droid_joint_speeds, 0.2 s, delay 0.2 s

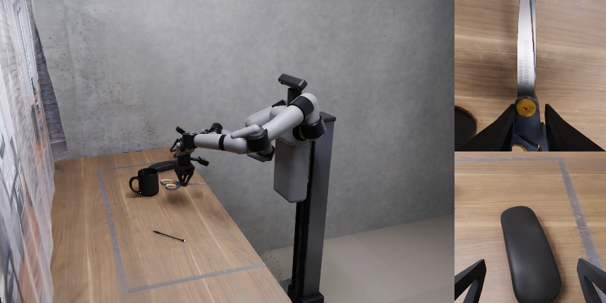R joints 29 30 58 -132 31 50 -34, 441 -491 85, 89 -5 -46, -5 -100 1, 85. L joints -67 9 -63 -72 -29 -35 -79, 509 -88 94, 4 -3 -100, -4 100 -3, 28. Torso joints 640. Base. Camera 966 1520 845, -36 -87 -34, -92 38 0

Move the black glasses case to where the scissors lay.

[0.13, -0.08, -0.16, 0.15, -0.09, -0.34, 0.03, 0.06, -0.25, -0.24, 0.03, -0.08, -1.10, 0.39, 0.54, 1.00, 0.000, 0.000, 0.000, 0.00]
